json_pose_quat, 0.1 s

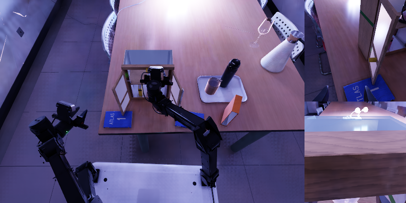R 502 -37 255, 99 -9 -10, -9 -100 -1, 61. L 240 308 293, 89 -30 -34, -32 -95 -1, 38. Camera -100 -38 962, 51 3 -86, 3 -100 -2
{"right": {"position": [0.502, -0.037, 0.255], "rotation": [0.026, 0.741, -0.036, 0.671], "gripper": 0.061}, "left": {"position": [0.240, 0.308, 0.293], "rotation": [0.089, 0.809, -0.135, 0.566], "gripper": 0.038}}

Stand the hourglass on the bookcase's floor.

{"right": {"position": [0.509, -0.036, 0.255], "rotation": [0.024, 0.742, -0.031, 0.670], "gripper": 0.062}}
